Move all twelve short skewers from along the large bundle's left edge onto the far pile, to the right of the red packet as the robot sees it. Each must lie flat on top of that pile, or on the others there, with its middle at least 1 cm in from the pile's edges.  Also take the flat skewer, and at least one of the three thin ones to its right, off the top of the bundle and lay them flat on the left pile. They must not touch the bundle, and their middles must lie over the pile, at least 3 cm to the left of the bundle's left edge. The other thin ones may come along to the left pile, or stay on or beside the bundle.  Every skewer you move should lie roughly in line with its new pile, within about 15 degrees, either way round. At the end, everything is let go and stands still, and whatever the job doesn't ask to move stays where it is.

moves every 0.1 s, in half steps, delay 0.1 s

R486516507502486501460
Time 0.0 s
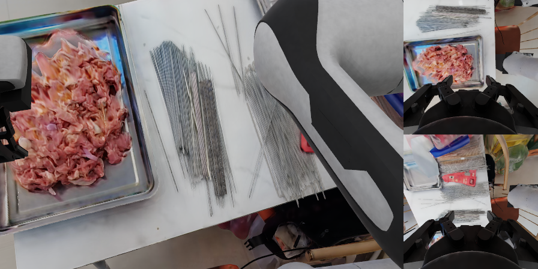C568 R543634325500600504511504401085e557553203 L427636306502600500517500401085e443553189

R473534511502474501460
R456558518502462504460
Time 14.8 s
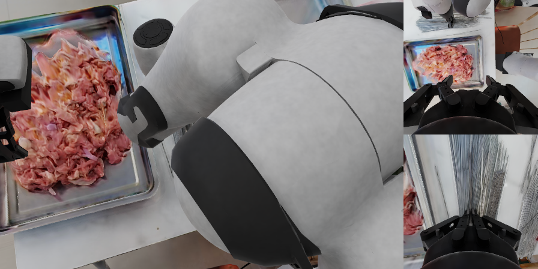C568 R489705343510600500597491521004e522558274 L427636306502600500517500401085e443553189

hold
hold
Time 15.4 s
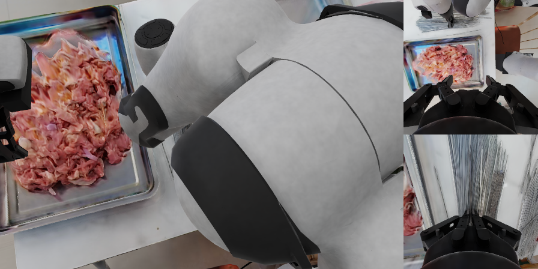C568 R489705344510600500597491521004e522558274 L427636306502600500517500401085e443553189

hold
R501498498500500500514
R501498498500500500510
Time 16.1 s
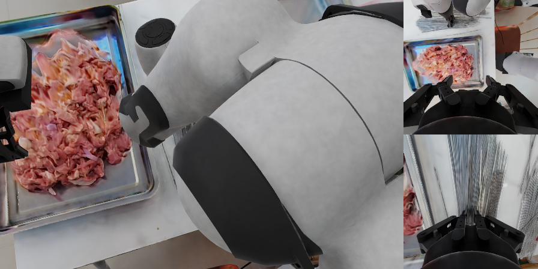C568 R489705344509600500597491521014e522558274 L427636306502600500517500401085e443553189

R480502496
R478504498
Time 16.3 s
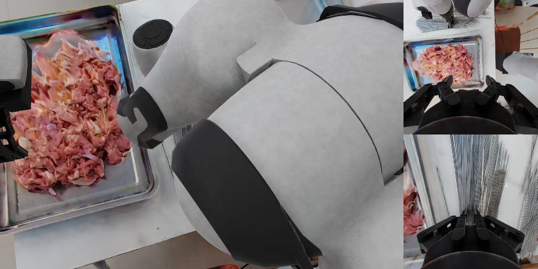C568 R488705343509600500597491521014e522558273 L427636306502600500517500401085e443553189

R486490498
R494474501
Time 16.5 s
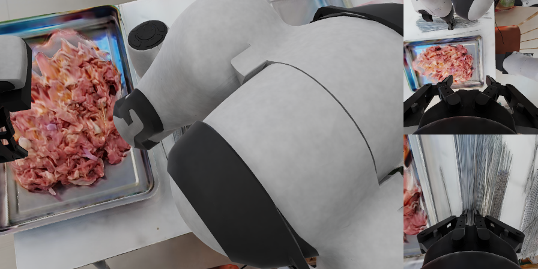C568 R486705343509600500597491521014e521558273 L427636306502600500517500401085e443553189

R503446497500500500540
R505428494498500499540
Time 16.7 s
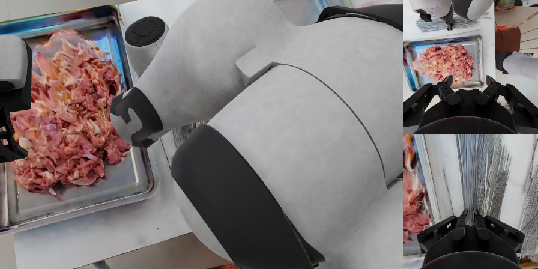C568 R485701343509600500597491521016e523557272 L427636306502600500517500401085e443553189

R510426488498500499540
R512434489501500498540
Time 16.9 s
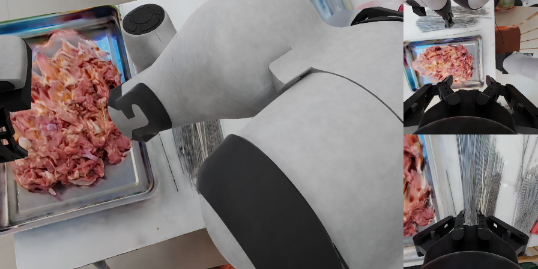C568 R486693342509600500597492521030e527553268 L427636306502600500517500401085e443553189

R513456490501500498540
R512468489501500498540
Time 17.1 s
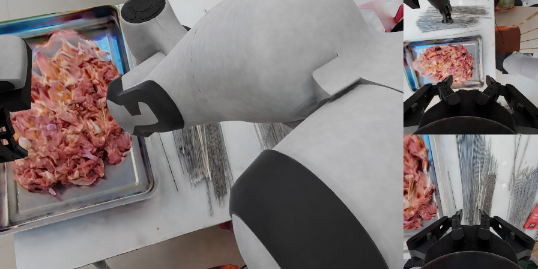C568 R487687341509600500597491522047e532551264 L427636306502600500517500401085e443553189

R507486495500502500534
R504496498501502498525
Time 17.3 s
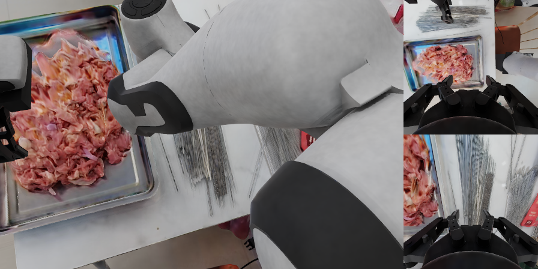C568 R488684340509600500597491521064e534550262 L427636306502600500517500401085e443553189

R500504500500500497517
R499502502501500498509
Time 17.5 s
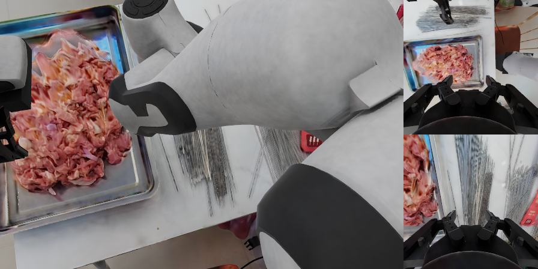C568 R488684340509600500597491521080e535549262 L427636306502600500517500401085e443553189

hold
hold
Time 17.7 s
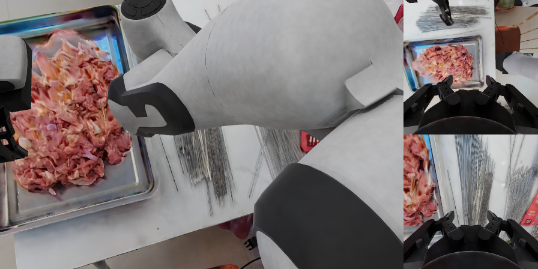C568 R488684340509600500597491521085e534549262 L427636306502600500517500401085e443553189

hold
hold
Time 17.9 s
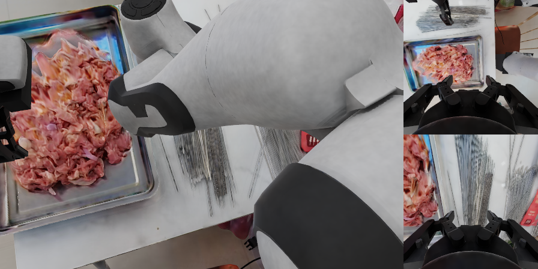C568 R488684340509600500597491521085e534549262 L427636306502600500517500401085e443553189

hold
hold
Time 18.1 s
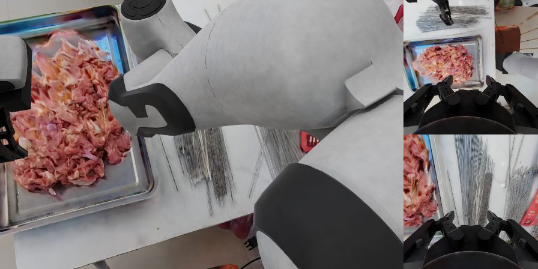C568 R488684340509600500597491521085e534549262 L427636306502600500517500401085e443553189

hold
hold
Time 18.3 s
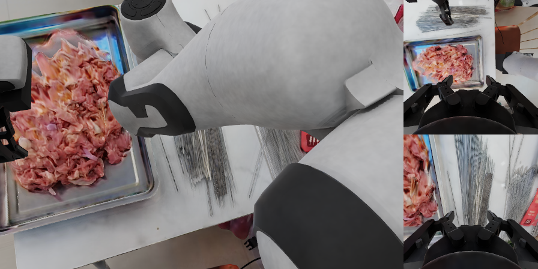C568 R488684340510600500597491521085e534549262 L427636306502600500517500401085e443553189

hold
hold
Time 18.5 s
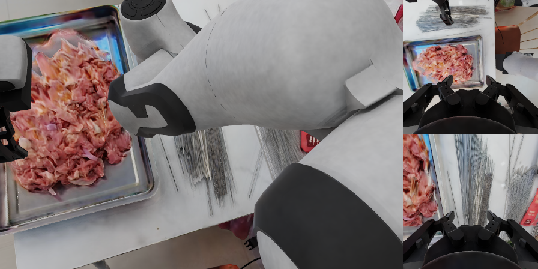C568 R488684340510600500597491521085e534549262 L427636306502600500517500401085e443553189

hold
hold
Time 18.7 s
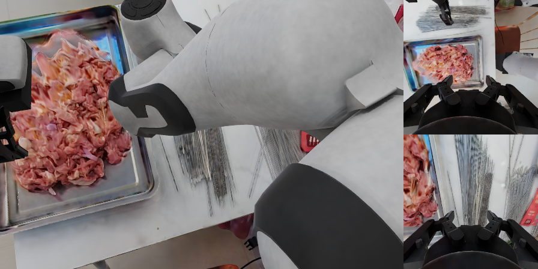C568 R488684340510600500597491521085e534549262 L427636306502600500517500401085e443553189

hold
hold
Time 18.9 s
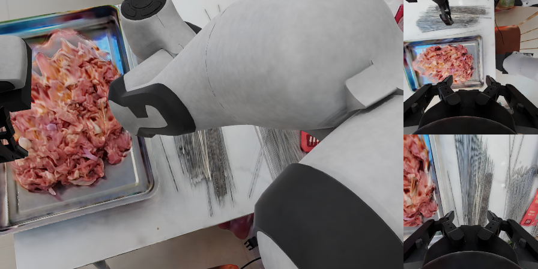C568 R488684340509600500597491521085e534549262 L427636306502600500517500401085e443553189

done
